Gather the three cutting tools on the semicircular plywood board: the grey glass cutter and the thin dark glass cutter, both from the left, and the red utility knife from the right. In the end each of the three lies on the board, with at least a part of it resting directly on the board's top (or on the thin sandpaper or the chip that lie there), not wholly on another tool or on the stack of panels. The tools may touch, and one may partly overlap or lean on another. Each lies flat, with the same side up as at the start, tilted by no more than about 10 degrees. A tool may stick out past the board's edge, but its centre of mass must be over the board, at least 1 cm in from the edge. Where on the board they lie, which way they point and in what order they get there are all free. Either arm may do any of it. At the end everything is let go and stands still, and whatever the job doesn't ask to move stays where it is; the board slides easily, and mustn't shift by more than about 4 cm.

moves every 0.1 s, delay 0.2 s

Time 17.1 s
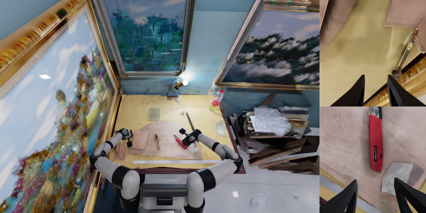C552 R557777365486598515577501564049e595683298 L417791383466591524412478458029e413694304

L476503503
L483505501
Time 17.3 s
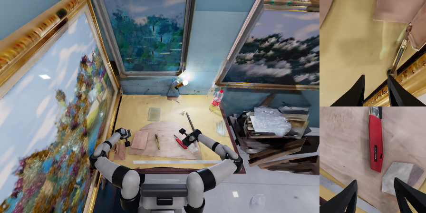C552 R557777365486598515577501564049e595683298 L409792385464590524413477456029e413694304

L485505502
L486505502
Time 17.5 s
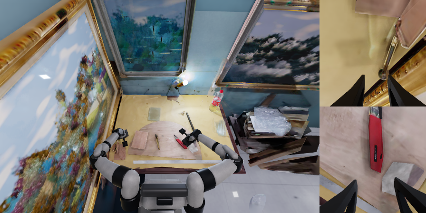C552 R557777365486598515577501564049e595683298 L406793385464590525413477456029e413695304

L492505501
L495504502
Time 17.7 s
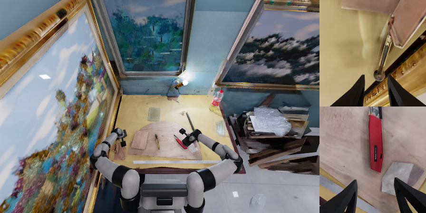C552 R557777365486598515577501564049e595683298 L402794385463590524413476456029e413696304

L496502502
L496501501
